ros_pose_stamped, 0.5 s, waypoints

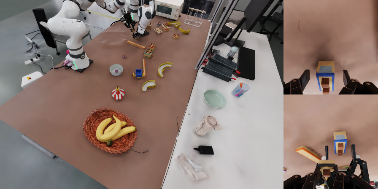R 180 133 97, 62 -35 -70, 50 86 1, 30. L 225 145 21, -44 23 -87, -46 -89 0, 69. Camera 851 -1151 851, -20 55 -81, 90 43 7
right_pose: {position: {x: 0.1796, y: 0.1328, z: 0.0973}, orientation: {x: 0.242, y: 0.889, z: -0.096, w: 0.377}}
right_gripper: {position: 0.0305}
left_pose: {position: {x: 0.2247, y: 0.1455, z: 0.0209}, orientation: {x: -0.939, y: 0.229, z: 0.251, w: 0.061}}
left_gripper: {position: 0.0693}

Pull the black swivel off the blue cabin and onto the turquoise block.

right_pose: {position: {x: 0.2056, y: 0.1026, z: 0.0950}, orientation: {x: 0.334, y: 0.861, z: -0.036, w: 0.381}}
right_gripper: {position: 0.0003}
left_pose: {position: {x: 0.2672, y: 0.1211, z: 0.0672}, orientation: {x: -0.950, y: 0.189, z: 0.239, w: 0.065}}
left_gripper: {position: 0.0813}
